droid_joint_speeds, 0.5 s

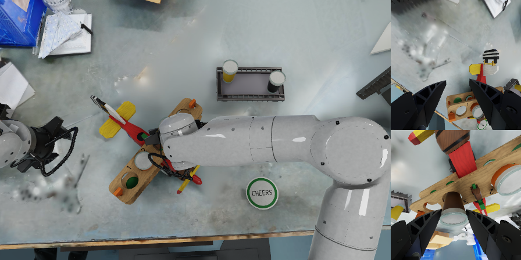R joints 27 -77 -31 -105 -17 -10 50, 442 67 186, 45 18 -87, -33 94 2, 52. L joints 95 45 -82 -112 157 23 43, 380 339 237, 24 -11 -96, 74 -62 26, 59. Camera 120 6 1026, 34 -2 -94, -5 -100 0

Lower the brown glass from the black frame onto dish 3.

[-0.03, -0.01, -0.02, 0.01, -0.02, 0.03, -0.01, 0.88, 0.00, 0.00, 0.00, 0.00, 0.00, 0.00, 0.00, 0.34]
